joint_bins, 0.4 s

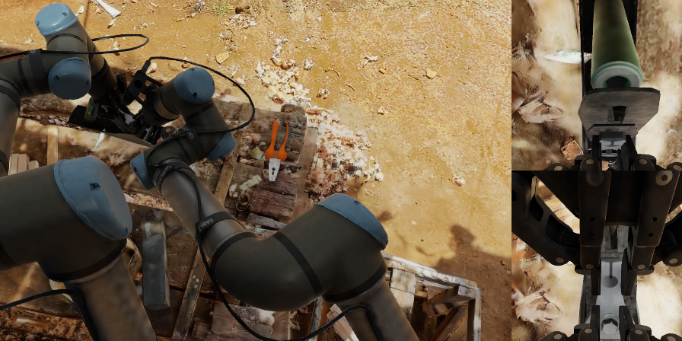R joints -43 -150 -54 -33 113 -30, 664 406 65, 8 65 -76, 99 -12 0, 20. L joints -61 -124 -78 -75 81 -55, 668 437 87, -2 -18 -98, 99 -11 0, 20. Camera 112 -22 1073, 43 9 -90, 20 -98 0

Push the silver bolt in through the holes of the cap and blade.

128 128 129 128 128 128 28 128 128 127 128 128 128 29
